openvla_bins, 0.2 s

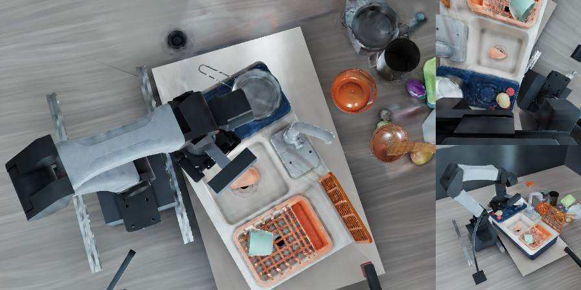R -57 -21 1371, 5 24 97, -74 67 -12, 57. Camera 1525, 0 -14 -99

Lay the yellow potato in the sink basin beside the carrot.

127 126 129 128 127 135 198
